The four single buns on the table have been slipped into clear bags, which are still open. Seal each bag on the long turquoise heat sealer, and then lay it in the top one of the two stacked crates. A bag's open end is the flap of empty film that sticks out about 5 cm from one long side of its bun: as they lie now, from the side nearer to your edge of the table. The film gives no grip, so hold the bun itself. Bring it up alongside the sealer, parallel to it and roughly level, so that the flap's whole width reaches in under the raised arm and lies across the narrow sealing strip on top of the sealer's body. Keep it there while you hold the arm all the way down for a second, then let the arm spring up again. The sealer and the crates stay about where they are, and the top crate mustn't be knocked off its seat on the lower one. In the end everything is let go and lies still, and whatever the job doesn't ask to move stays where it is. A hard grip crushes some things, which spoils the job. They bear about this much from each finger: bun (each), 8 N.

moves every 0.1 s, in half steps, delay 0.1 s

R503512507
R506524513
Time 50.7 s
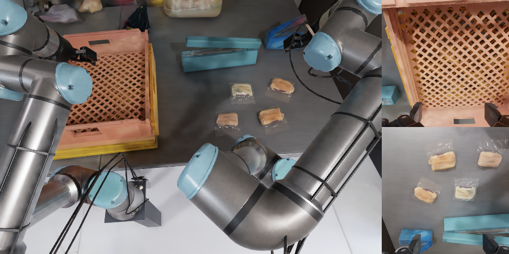C562 R590635396498588548400501494088 L408635383498588548400501495088

R515558531496494499500
R525590549494488499500
R536630568485468495500
R543662586477452492500
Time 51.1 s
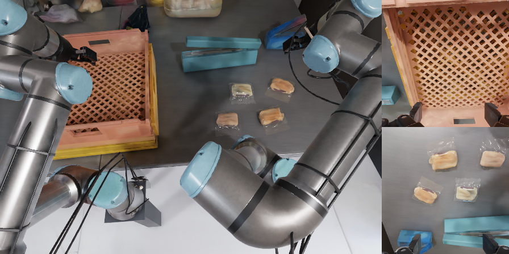C562 R592642400497588547400501491088 L408635383498588548400501495088

R549686597467430491500
R552702604459414487500
R552710606454400486500
R554712606450392486500
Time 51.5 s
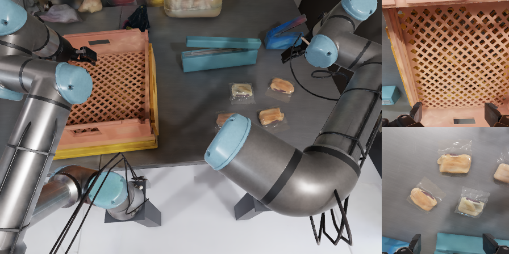C562 R597661410490593534406502467088 L408635383498588548400501495088

R556714608448388486500
R556714608448388486500
R558714608452396486500
R558714608456404487500
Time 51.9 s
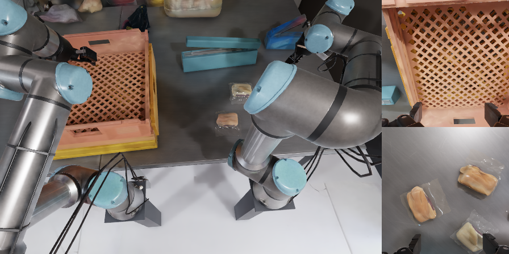C562 R605690424487599504434495425088 L408635383498588548400501495088

R553698602465424490500
R548682595473442494500
R537644575483462495500
R529610557488476498500
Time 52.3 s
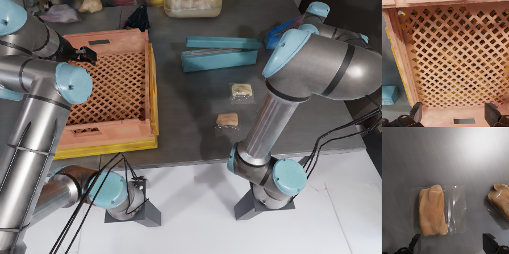C562 R611713436492599487459485410088 L408635383498588548400501495088

R518572537494488499500
R512544524498494500500
R506524513
R503512507
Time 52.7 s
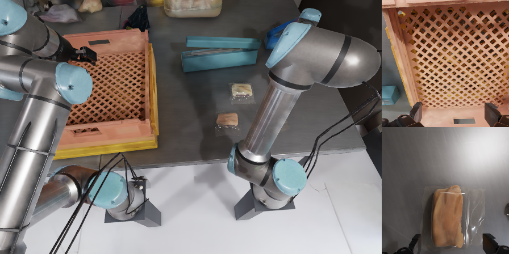C562 R614721441493598484463483409088 L408635383498588548400501495088

R501506504
hold
hold
hold
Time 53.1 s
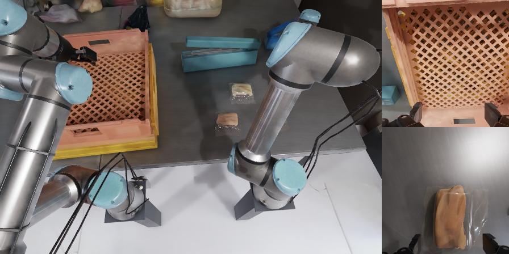C562 R614722441493599484464483408088 L408635383498588548400501495088

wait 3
R505508497
R509518491
R519542485498502500500
R526562474
R524570474
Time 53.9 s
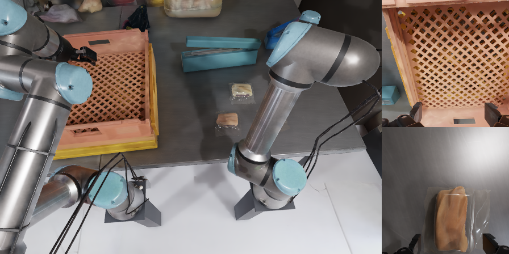C562 R615724440494599484464483408088 L408635383498588548400501495088

R520572475
R511566480
R506558485
R502540488500502500482
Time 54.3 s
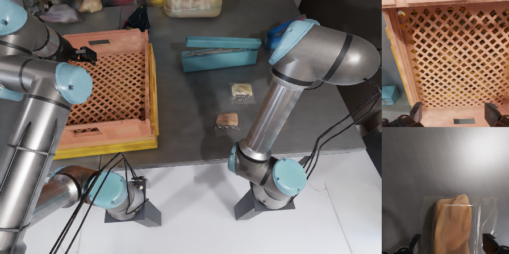C562 R617732438494598484463483409088 L408635383498588548400501495088

R501524492500502500482
R501510494500502500475
R501502496500502500475
R501500496500500500483
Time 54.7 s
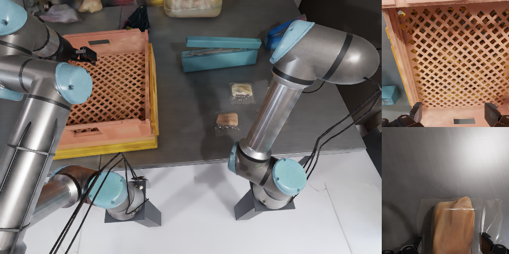C562 R617735437494599484463483409069 L408635383498588548400501495088

R500498498500500500493
hold
hold
hold
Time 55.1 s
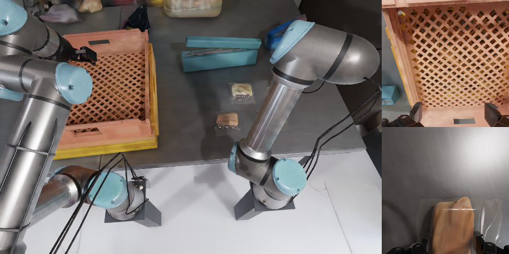C562 R617735437494599484463483409063 L408635383498588548400501495088

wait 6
R500488500
R500474500
R495436503
R491400509502498500500
R465362529504494499500 L507502509500500500460
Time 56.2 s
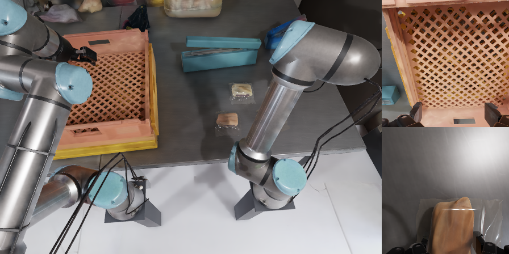C562 R617731437493598484463483409063 L408635383498588548400501495088

R438336547506488499500 L515504519500500500460
R403330572508480499500 L537510544500502500460
R379332588512474500500 L558516570500504500490
R360338603514468498500 L585522605500510500460
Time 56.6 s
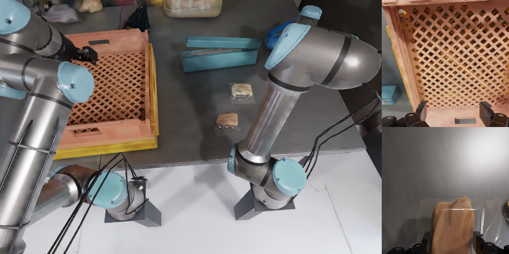C562 R609712443495599486468485406063 L410636386498588548400501495061

R349344609516462499500 L607528631500516500460
R341358622518458499500 L626532652502526500460
R333372629518456499500 L636536664502532500460
R329400643520454499500 L645538671502542500460
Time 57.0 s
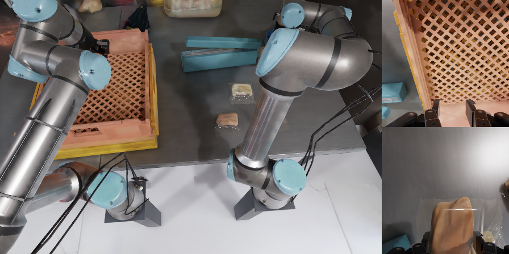C562 R592693457497600492483492402063 L423639402502588548400501502027

R326424652520452499500 L646538673502546500473
R324448662520454499500 L648538676502552498488
R325468668518454499500 L648538676502556498493
R325482672516458499500 L650540678502560498500
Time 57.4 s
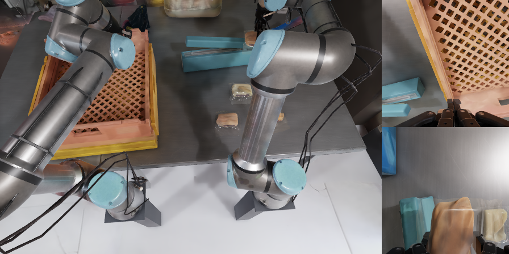C562 R571684475498600500502500400063 L440643422511588547402501522001

R324490676516460499500 L650540678502562498500
R324496676512468498500 L650540678502564500500
R324498676512472500500 L648542676502564500500
R341524657506480499500 L649548672502562500500
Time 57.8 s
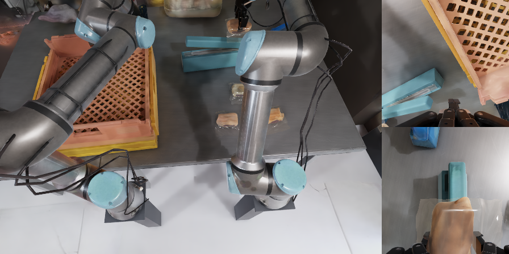C562 R551683496498600506518507402063 L458648444523587543411501546001

R360550638504486499500 L649556670502560498500
R399592597494492497500 L649574658502554498500
R433624564485496495500 L651592648502552498500
R462644532481498495500 L647614629502544500500
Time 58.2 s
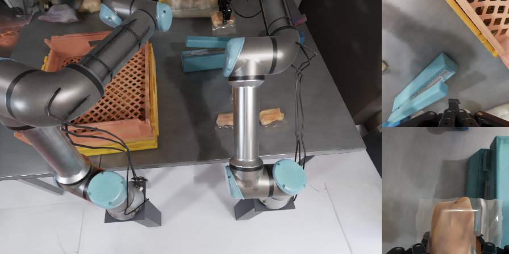C562 R537687511499600507523507403063 L473654461532587537423501564001

R480656513477500494500 L646632614502538500500
R492636489477500494500 L629636590502528500500
R499614469475500494500 L615636569502522500500
R503584458475500494500 L587612548500514500500
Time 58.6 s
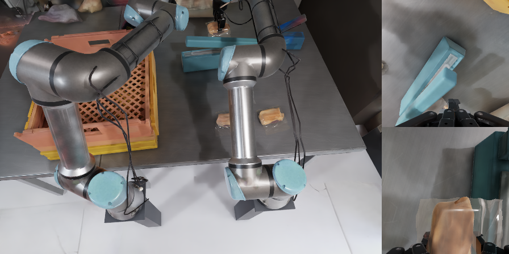C562 R534706513501600497523497403063 L492670477538587532435500576001

R504558452477500494500 L566588531500508500500
R502538462483500495500 L542558519
R502522474488500498500 L525534510
R501514484492500499500 L513518506
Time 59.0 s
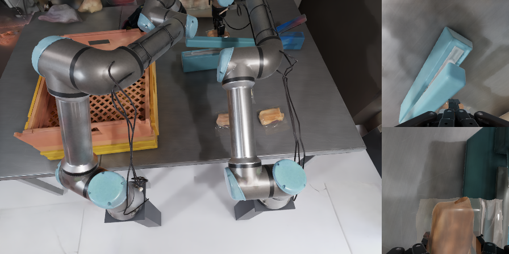C562 R534712508503599489523488403063 L499680480539587531438500579001

R499512492 L508510503
R499510496 L504504503
R498506500
R498504500
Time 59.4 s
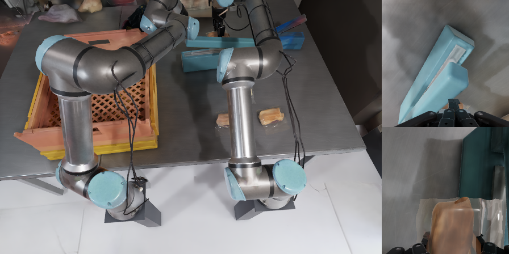C562 R534713507503599487523486404063 L500682481539587530438500579001

hold
L498496500
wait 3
R503502494498500500500 L498508498
R504504488494500499500 L496520497
R503506482490500498500 L494548497
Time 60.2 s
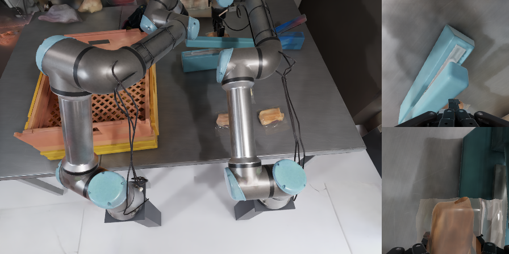C562 R534713507503599486523486404063 L500682481539587530438500579001

R504506476488500496500 L493578495
R503506482490500496500 L491598494
R502504486492500497500 L491616494
R501502492 L491602494
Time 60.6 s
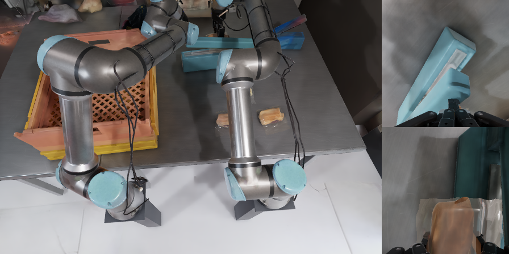C562 R534714504505598482523481405063 L499690480539587531438500579001

R503500496 L493588495
L495566495
L496550497
L498534498
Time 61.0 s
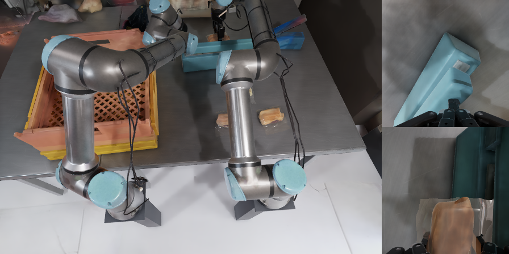C562 R535714504505598481523480405063 L499699480539587531438500579001

L500524498
L500516498
L500512498
L500510498
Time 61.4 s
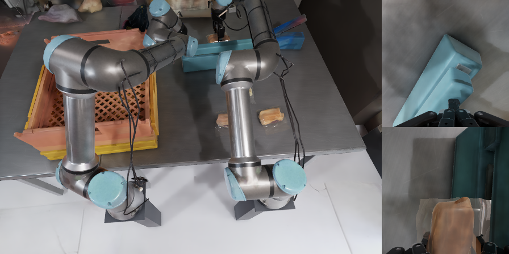C562 R535714504505598480523480405063 L498701480539587531438500579001

L500510498
L498510498
L498510498
L498508498
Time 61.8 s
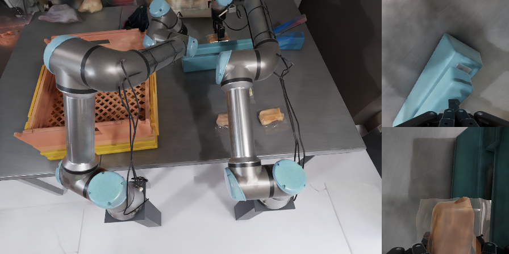C562 R535714504505598481523480405063 L499701480540586531438500579000

L499508496
L499508496
L499508496
L499510496
L499510496
L498508498
L499510496
L499508496
L499508496
L499508496
L499510496
L499496496
L501482496
L503444496
L506404499
L498348498
L489308494
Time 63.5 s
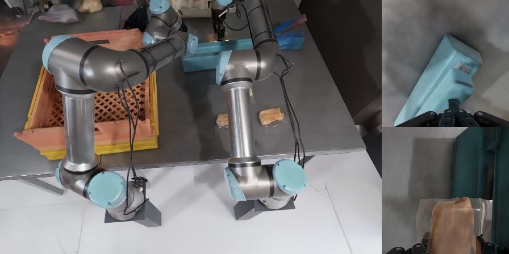C562 R535714504505598481523480405063 L499695480539587530438500579000

R498498512506500503500 L457292475502496498500
R496494524510500504500 L430286458502494498500
R492480547525500506500 L394310430502488498500
R491466567539500510500 L367334408502484500500
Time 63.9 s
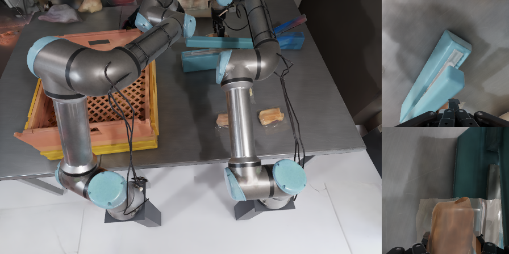C562 R534713505504598483523483404063 L493672477539587531437500578000

R490428561539500508500 L344378384500480500500
R490394549535500508500 L327416367500476500500
R489350529531500507500 L317448355500474500500
R490318513531500507500 L311468350500470500500
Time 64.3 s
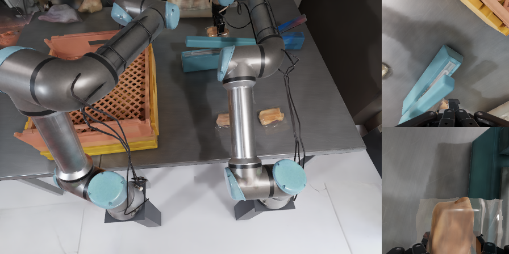C562 R533704512501600499523499403063 L475658463536587534431500572000

R466318474525502506500 L310478348500468500500
R440326442519502505500 L310484346500466500500
R404374402512510504500 L310488346500464500500
R377418371504516503500 L310490346502464500500
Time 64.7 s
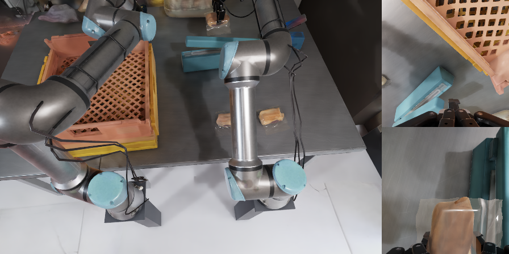C562 R528682509498600509523509403063 L452655445531587539422500562000

R360456352499526504500 L310490346502462500500
R350482338495534503500 L310490346502462500500
R344494333493546505500 L310490344500462500500
R340502333491554505500 L310492344500464500500
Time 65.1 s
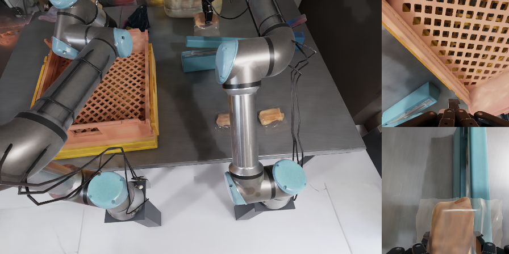C562 R511677491498600509511509401063 L429654427525587543413500549000

R336504334491562507500 L310492344500466500500
R334506338489570506500 L310492344500468500500
R327508343489576508500 L312492344500470500500
R322508348487580508500 L313492342500472500500
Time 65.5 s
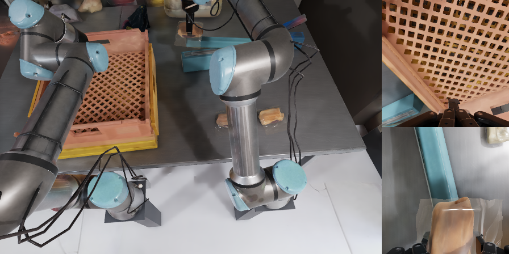C562 R491677472497600505485505401063 L406654409518587546407500536000

R317510355486584510500 L315492343500476500500
R314512361484586510500 L315492343500480500500
R309514366484588510500 L329492355500484500500
R304516371484588510500 L345492368500490500500
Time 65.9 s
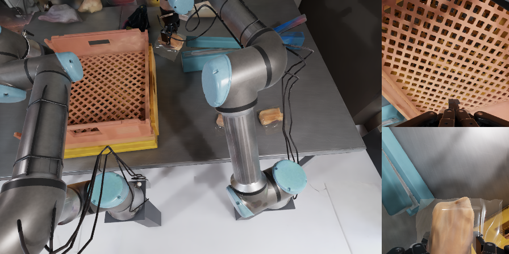C562 R472678457494600502456499410063 L386653393514587548404500528000

R300518381485588508500 L379492396502494500500
R295522386485586508500 L407490420
R293522390485582508500 L439492448
R292522392485580508500 L465494468
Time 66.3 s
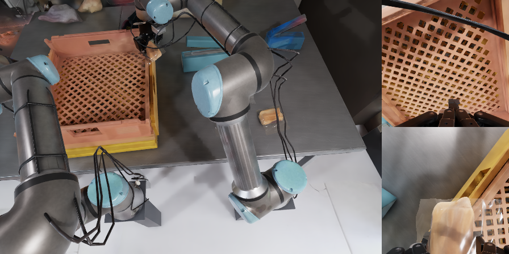C562 R445679441490599498424491436063 L369653378512587548403500525000

R292522394487574508500 L480494483
R292522394487568506500 L491494492
R292522396489558506500 L497496495
R290524393491552505500 L498496498
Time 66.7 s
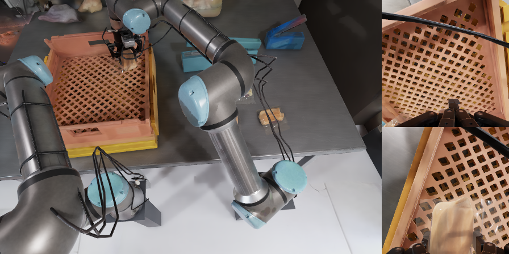C562 R420681428486599497409486462063 L367652376512587549403500525000

R294532396493540503500
R296542396493530503500
R330568412496520501500
R362592427498512502500
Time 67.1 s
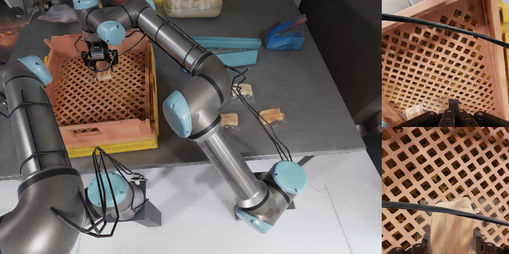C562 R396684417483599497404483477063 L366652376512587549403500525000

R409596449498506500500
R444594469
R468580483
R485568494
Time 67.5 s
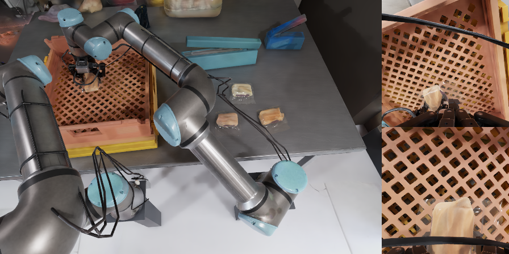C562 R385694411483598497404483480063 L366652376512586549403500525000

R492554497
R498540498
R498528500500500500525
R500518500500500500525
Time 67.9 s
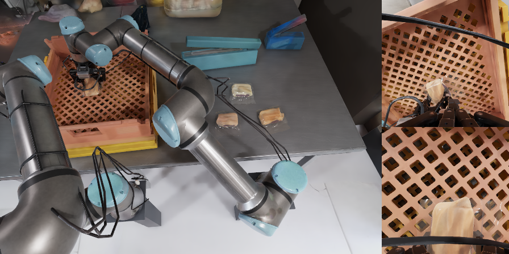C562 R384699410483598496404483480063 L367652376512586549403500525000

R500510500500500500525
R500504500500500500525
R500502500500500500516
hold
